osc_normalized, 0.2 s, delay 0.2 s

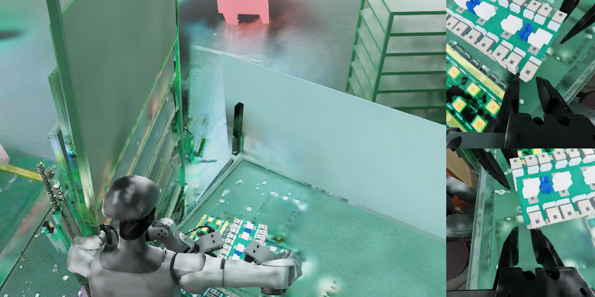R 197 -257 17, 24 61 -75, 91 -41 -4, 18. L 217 -154 16, 25 -61 -76, -93 -37 0, 26. Camera -781 -341 1337, 75 13 -65, 17 -99 0

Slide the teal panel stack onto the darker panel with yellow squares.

[-0.013, 0.126, 0.026, 0.012, -0.014, -0.147, 0.58, -0.012, 0.067, 0.022, -0.037, 0.009, -0.079, 0.41]
